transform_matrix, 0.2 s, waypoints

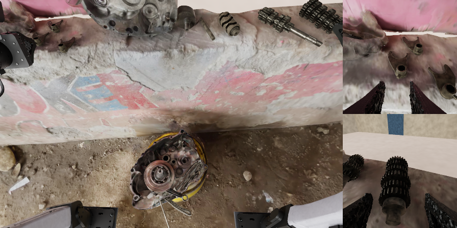R 488 -434 379, 84 52 -15, 52 -85 -3, 67. L 390 371 394, 85 9 -51, 11 -99 1, 33. Camera 57 3 705, 44 3 -90, 3 -100 -2
right matrix: 0.142 0.521 0.842 0.488 0.056 -0.853 0.519 -0.434 0.988 -0.027 -0.150 0.379; gripper: 0.067
left matrix: 0.510 0.111 0.853 0.390 0.066 -0.994 0.090 0.371 0.857 0.011 -0.515 0.394; gripper: 0.033

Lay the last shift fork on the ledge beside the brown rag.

right matrix: 0.133 0.520 0.844 0.444 0.058 -0.854 0.517 -0.440 0.989 -0.019 -0.144 0.409; gripper: 0.068
left matrix: 0.435 0.095 0.896 0.348 0.047 -0.995 0.083 0.364 0.899 0.006 -0.437 0.438; gripper: 0.034
